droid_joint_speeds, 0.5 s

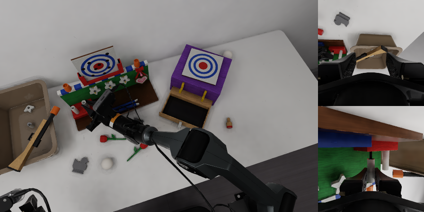R joints 44 148 -98 4 -38 -3, 490 160 78, 74 66 -16, -66 75 1, 15. L joints 13 41 -30 -3 46 2, 199 331 209, 61 12 -79, -17 99 2, 55. Camera 130 -7 767, 37 -11 -92, -30 -96 0

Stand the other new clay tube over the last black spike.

[0.00, 0.07, -0.03, -0.01, -0.03, 0.00, 0.93, 0.00, 0.00, 0.00, 0.00, 0.00, 0.00, 0.44]
